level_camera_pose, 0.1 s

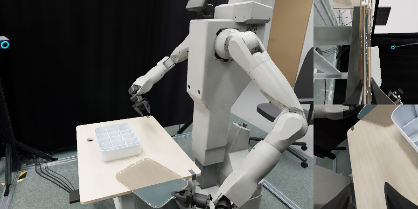R -74 550 1332, 40 46 -79, -82 57 -8, 45. L 75 709 784, -95 -1 32, 1 -100 0, 9. Camera 714, 0 34 94, 100 0 0
R481638583540546421418557492045 L519677446405499532501400500009

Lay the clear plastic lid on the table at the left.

R481637583539546421418556492046 L519678447405500532500400500000
